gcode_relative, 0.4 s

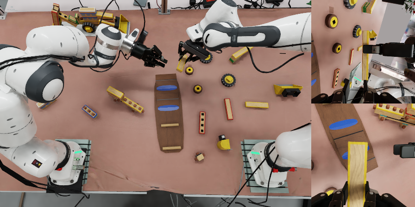R 482 -94 185, -17 40 -90, 38 87 32, 31. L 448 9 211, -32 -89 -32, 20 -40 90, 29. Camera -49 27 1057, 31 3 -95, 0 -100 -3

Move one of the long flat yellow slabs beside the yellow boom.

T1 G91 G1 X20.4 Y-42.8 Z0.3 A-2.6 B-0.9 C-3.3 S0.0
T2 G91 G1 X-0.9 Y-0.2 Z-0.2 A0.0 B0.1 C-0.2 S29.5
